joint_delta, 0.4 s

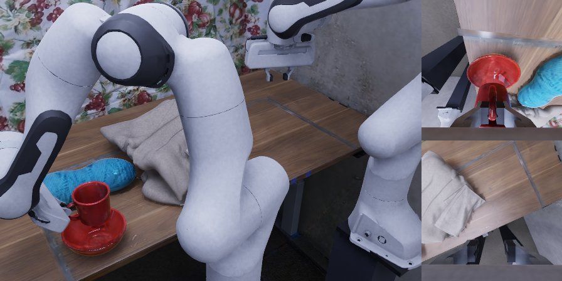R joints 3 -28 2 -147 3 119 74, 384 -209 331, -1 2 -100, -43 -90 -1, 36. L joints 15 17 27 -128 -40 105 19, 390 463 159, 2 -69 -72, 100 5 -1, 9. Camera -455 628 856, 69 -49 -54, -58 -82 0

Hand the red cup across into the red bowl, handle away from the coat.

R495487496483483512494499 L508540498517479505525491
